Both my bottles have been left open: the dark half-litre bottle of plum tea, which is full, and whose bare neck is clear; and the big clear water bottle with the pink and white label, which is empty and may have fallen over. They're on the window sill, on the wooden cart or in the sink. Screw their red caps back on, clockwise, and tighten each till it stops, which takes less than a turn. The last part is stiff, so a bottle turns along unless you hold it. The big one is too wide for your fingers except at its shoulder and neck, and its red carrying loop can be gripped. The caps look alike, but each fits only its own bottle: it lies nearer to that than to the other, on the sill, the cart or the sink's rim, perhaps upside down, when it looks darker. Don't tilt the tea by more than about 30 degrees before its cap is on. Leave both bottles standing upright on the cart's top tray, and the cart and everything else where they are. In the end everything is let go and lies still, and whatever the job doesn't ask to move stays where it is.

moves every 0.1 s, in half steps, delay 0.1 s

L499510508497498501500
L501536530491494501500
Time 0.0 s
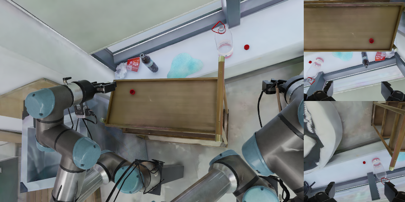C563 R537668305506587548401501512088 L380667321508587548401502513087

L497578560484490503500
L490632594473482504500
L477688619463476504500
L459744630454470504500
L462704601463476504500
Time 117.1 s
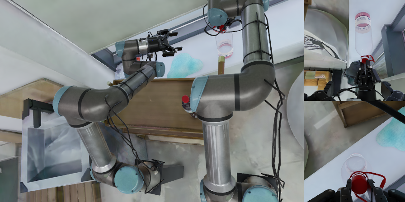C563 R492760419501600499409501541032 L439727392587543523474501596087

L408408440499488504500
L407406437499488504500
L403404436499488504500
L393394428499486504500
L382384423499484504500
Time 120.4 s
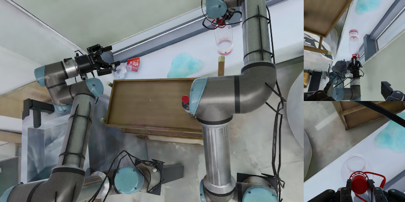C563 R492740417501600498409502541032 L385675357575550542451500587087

R473366468
R458360454
R439360435502498501490
R425364420
R413370406499498502490
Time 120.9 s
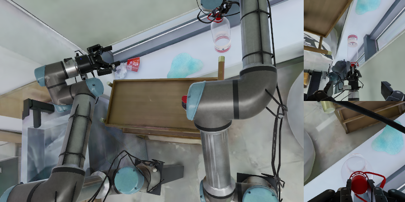C563 R487721411501600498409502541032 L385675357575550542451500587087

R429402423
R424406418
R421406415499498502490
R413398406
R406390397501496503490
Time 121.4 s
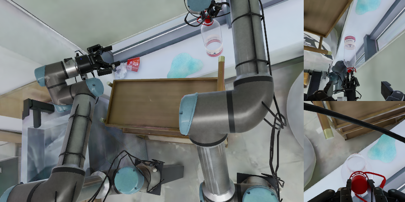C563 R476707398500600497409501541032 L385675357575550542451500587087

R424412418
R423410415
R420408412499498502490
R412400403
R407392395499498502490
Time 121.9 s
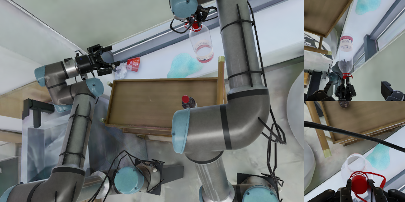C563 R465694385499600497408501540032 L385675357575550542451500587087

R425412416
R423408415
R422406413501498503490
R414398404
R429416422
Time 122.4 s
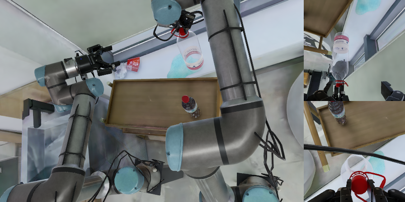C563 R453681372499600496408500539032 L385675357575550542451500587087

R449438443
R468460464
R481476481
R489486490
R496494499
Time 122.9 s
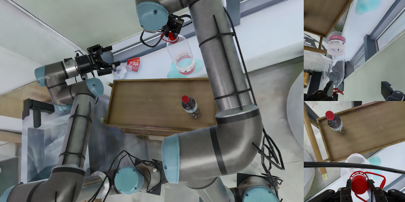C563 R447673364498600496408500539032 L385675357575550542451500587087

hold
R504504506
R504506506
R504506506
R504506506
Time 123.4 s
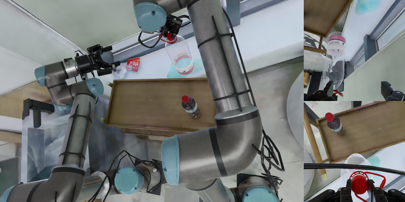C563 R446672364498600497408499539032 L385675357575550542451500587087

R505506504
R505506504
R506504502
hold
hold
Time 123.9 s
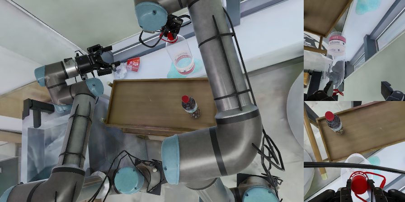C563 R447673365498600497408499539032 L385675357575550542451500587087

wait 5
R485508489499490502490
R449530462500470500490
R408560423500446500490
R370584385500424500490
R362598363500416500490
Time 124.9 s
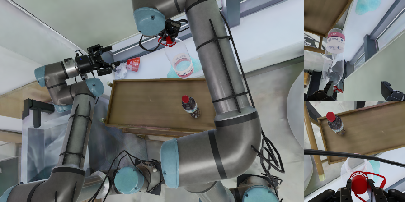C563 R440678360499600496403500525032 L385675357575550542451500587087

R382588372500424500490
R416564404500446500490
R449538439500466500490
R472520465500482500490
R485508482502490501490
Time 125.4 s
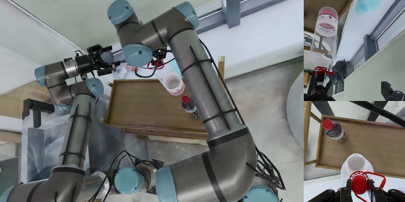C563 R427688345500600495400500495032 L385675357575550542451500587087

R491502491
R494500494
R495498496
hold
hold
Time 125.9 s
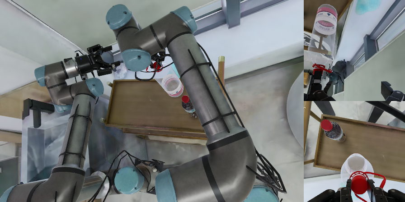C563 R426689344500600496400500492032 L385675357575550542451500587087

hold
R501502503
R501504503
R501506503
R502508501
R502510501
R502510501
R502510501
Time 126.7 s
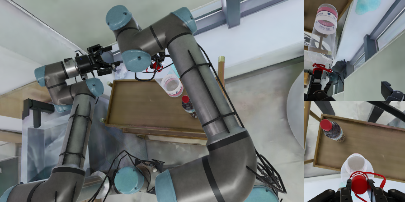C563 R425689344500600496400500492032 L385675357575550542451500587087

R502510501
R502508501
R502508501
R502508501
R502508501
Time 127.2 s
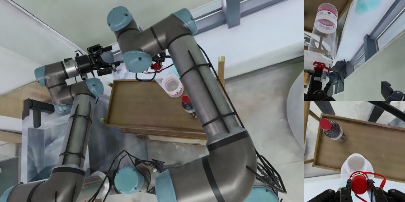C563 R425691344500600496400500492032 L385675357575550542451500587087

R502510501
R502510501
R502510501
R502508501
R502508501
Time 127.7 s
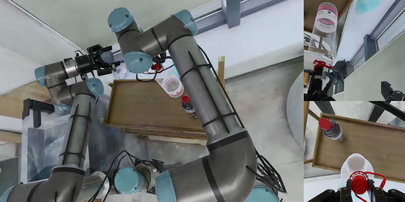C563 R425692343500600496400500492032 L385675357575550542451500587087

R502508501
R502508501
R502506501
R502506501
R502506501
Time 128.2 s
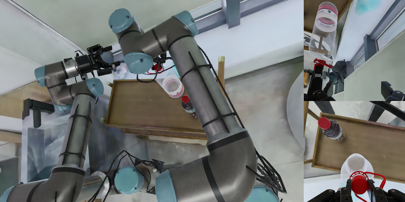C563 R425693343500600496400500492032 L385675357575550542451500587087

R502508501
R500508500
R500508500
R500508500
R500508500
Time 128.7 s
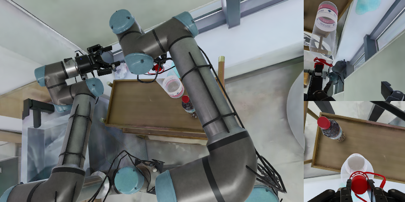C563 R425694343500600496400500492032 L385675357575550542451500587087

R500508500
R501508498
R500500500
hold
R500498500
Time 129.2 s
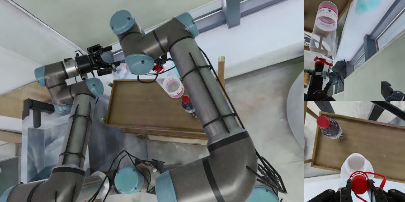C563 R425694344500600497400499493032 L385675357575550542451500587087

R500496500
hold
hold
hold
hold
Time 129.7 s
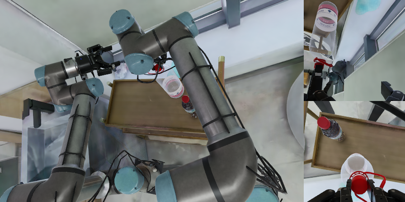C563 R425694343500600496400500493032 L385675357575550542451500587087

hold
R499502502500500500514
R499502502500500500510
R500500500502500501510
R500500500502500501510
R500500500502500501508
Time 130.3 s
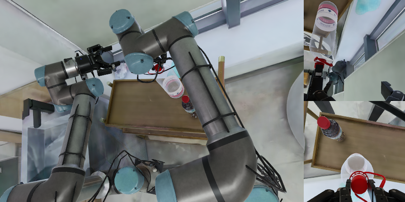C563 R425694344500600496400499493043 L385675357575550542451500587087

hold
hold
hold
hold
hold
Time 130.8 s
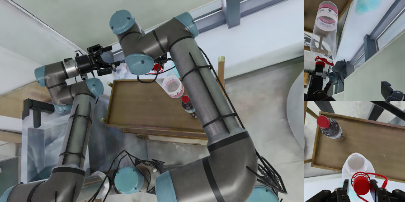C563 R425694344500600497400499493041 L385675357575550542451500587087

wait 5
R499472502
R501444503
R501406504500500500523
R502378507498500499523
R502356507498500499540
R504344508498500499540
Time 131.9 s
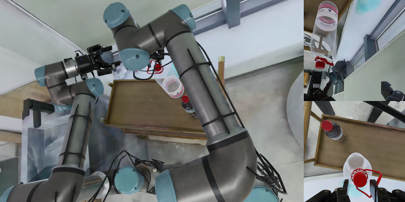C563 R425682344500600497400499493054 L385675357575550542451500587087

R504378506500500500533
R505418504500500500523
R505454504500500500511
R505480504500500500506
R505492504
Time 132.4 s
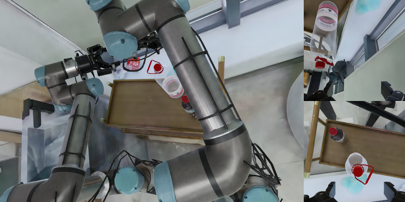C563 R425667344500600497400499492087 L385675357575550542451500587087

R505498504
R503502503
R501504503
R499504502
R500504500
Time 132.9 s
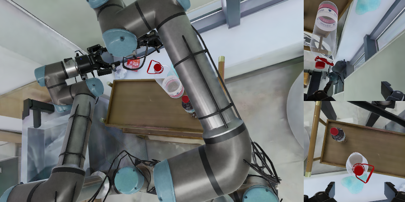C563 R426666345500600497400499492087 L385675357575550542451500587087

R498504499
hold
hold
hold
hold
hold
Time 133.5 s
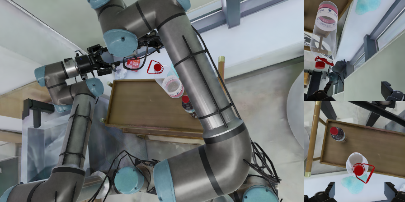C563 R426667345500600496400500492087 L385675357575550542451500587087

hold
hold
hold
hold
hold
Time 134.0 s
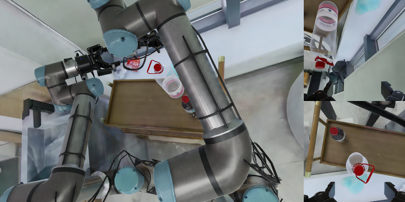C563 R426667345500600497400499492087 L385675357575550542451500587087

hold
hold
hold
hold
hold
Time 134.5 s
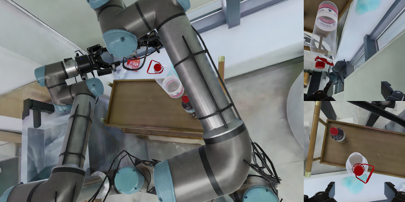C563 R426666345500600497400499492087 L385675357575550542451500587087

done
